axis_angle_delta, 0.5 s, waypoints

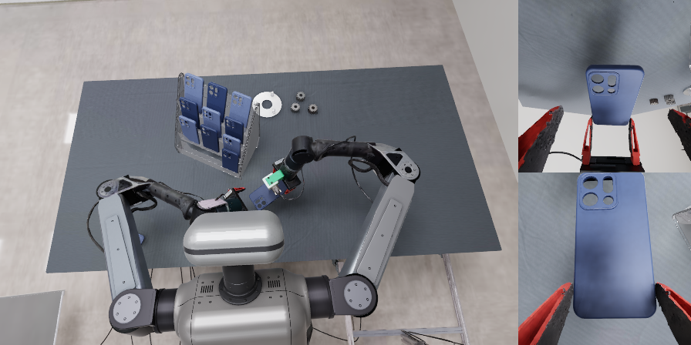R 357 -138 173, -12 24 -96, 89 46 0, 71. L 296 -23 189, 31 -57 -76, 88 48 0, 97. Camera 79 -44 1141, 32 -2 -95, -8 -100 -1

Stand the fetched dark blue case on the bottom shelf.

right position: 0.1 -0.1 0.1; rotation: 0.40 -0.37 -0.84 0.3; gripper: 5.8
left position: 1.1 -1.9 -2.9; rotation: 0.95 0.30 0.02 0.8; gripper: 9.2
